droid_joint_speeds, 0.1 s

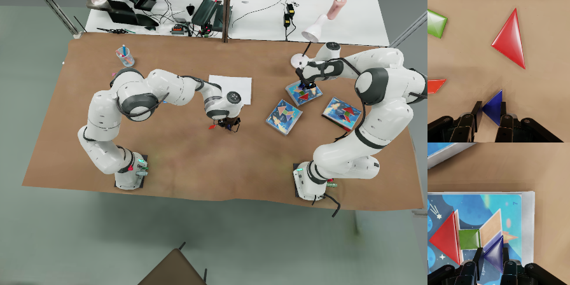R joints -12 25 12 -122 -11 146 -112, 576 -528 48, 0 0 -100, 86 51 0, 28. L joints -47 37 -21 -108 19 140 -90, 270 -43 26, 0 0 -100, 23 -97 0, 28. Camera -209 18 1172, 31 2 -95, 6 -100 0

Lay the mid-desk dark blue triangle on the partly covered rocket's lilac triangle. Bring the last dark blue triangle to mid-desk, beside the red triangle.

[0.01, 0.05, -0.01, 0.00, -0.02, 0.05, 0.01, 0.99, -0.02, 0.04, 0.02, 0.02, 0.01, 0.02, -0.01, 1.00]
